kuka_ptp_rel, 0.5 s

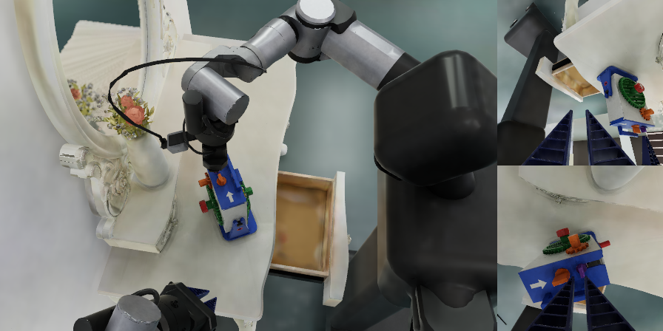R joints -96 -55 70 -89 -94 88 -46, 431 -146 252, 12 2 -99, 23 -97 1, 16. L joints -87 64 -75 -68 129 89 9, 387 170 250, -27 -42 -87, 84 -54 0, 20. Camera 280 334 1124, 7 -49 -87, -99 -14 0

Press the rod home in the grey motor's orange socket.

R: PTP_REL {A1 -1.19, A2 1.97, A3 0.60, A4 2.42, A5 -1.57, A6 1.52, A7 20.22}
L: GRIP(20.4)
